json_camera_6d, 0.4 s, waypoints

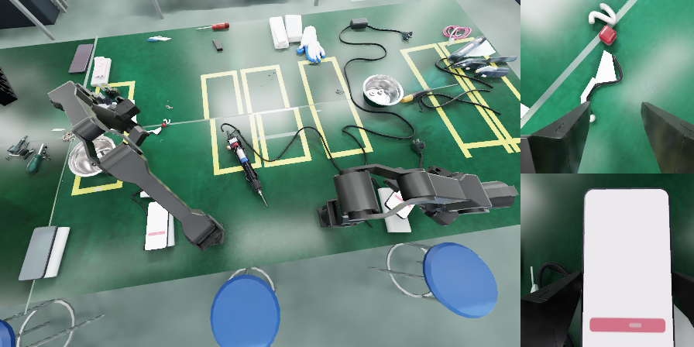R 478 65 583, 30 2 95, 72 65 -24, 68. L -461 -167 709, 24 7 97, 75 62 -23, 40. Camera 659, -1 -34 -94
{"right": {"position": [0.478, 0.065, 0.583], "rotation": [0.623, -0.761, -0.183, 0.721, 0.649, -0.244], "gripper": 0.068}, "left": {"position": [-0.461, -0.167, 0.709], "rotation": [0.613, -0.785, -0.091, 0.753, 0.615, -0.232], "gripper": 0.040}}

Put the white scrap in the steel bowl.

{"right": {"position": [0.487, -0.017, 0.603], "rotation": [0.476, -0.866, -0.152, 0.845, 0.498, -0.193], "gripper": 0.028}, "left": {"position": [-0.445, -0.184, 0.750], "rotation": [0.655, -0.748, -0.105, 0.713, 0.658, -0.243], "gripper": 0.040}}
